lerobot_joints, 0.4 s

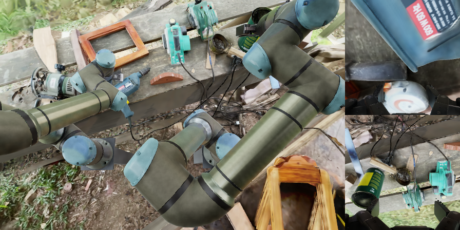R joints 45 -127 111 -96 -70 -41, 379 -360 426, 49 1 -87, -2 100 0, 88. L joints 52 -93 140 -124 -74 -130, 347 295 35, -1 35 -94, -100 -2 0, 70. Camera -73 -66 1007, 26 -1 -96, -2 -100 1
{"right_j1.pos": 44.9, "right_j2.pos": -126.9, "right_j3.pos": 110.7, "right_j4.pos": -96.2, "right_j5.pos": -69.5, "right_j6.pos": -41.1, "right_grip.pos": 100, "left_j1.pos": 51.9, "left_j2.pos": -92.9, "left_j3.pos": 140.2, "left_j4.pos": -124.5, "left_j5.pos": -74.3, "left_j6.pos": -130.2, "left_grip.pos": 80}

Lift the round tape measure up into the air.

{"right_j1.pos": 44.9, "right_j2.pos": -126.9, "right_j3.pos": 110.7, "right_j4.pos": -96.2, "right_j5.pos": -69.5, "right_j6.pos": -41.1, "right_grip.pos": 100, "left_j1.pos": 50.3, "left_j2.pos": -95.6, "left_j3.pos": 137.5, "left_j4.pos": -118.8, "left_j5.pos": -74.7, "left_j6.pos": -131.7, "left_grip.pos": 34}
